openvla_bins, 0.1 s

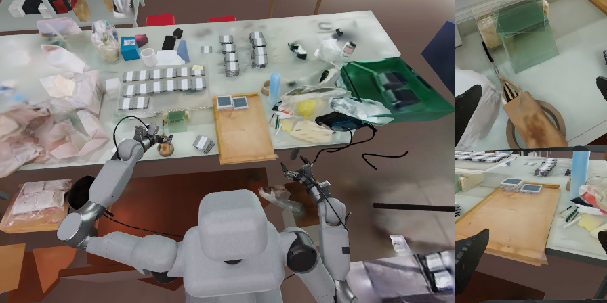R 295 37 1194, -36 -65 67, 93 -33 18, 100. L -334 -94 1336, 23 -28 93, 95 26 -16, 100. Camera 1236, -1 -50 -86

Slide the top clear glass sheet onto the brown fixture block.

128 128 128 128 128 128 255 129 121 134 124 128 129 255
